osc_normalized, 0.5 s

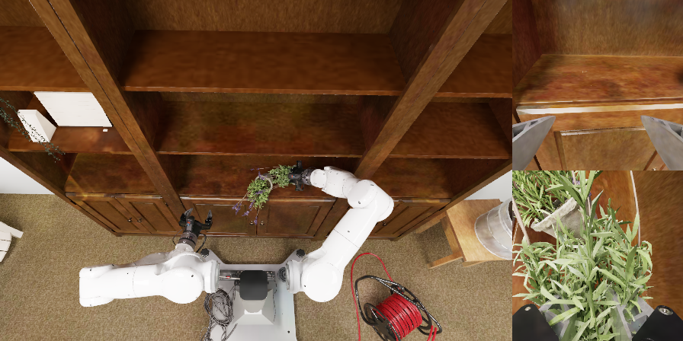R 556 -183 95, 48 49 -73, 85 -4 53, 21. L 361 255 70, 92 -15 -36, -14 -99 6, 86. Camera -148 -3 1350, 50 -1 -86, 0 -100 1

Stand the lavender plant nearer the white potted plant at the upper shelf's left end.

[-0.217, 0.447, 0.432, 0.279, 0.038, -0.105, 1.00, 0.000, 0.000, 0.000, 0.000, 0.000, 0.000, -0.99]
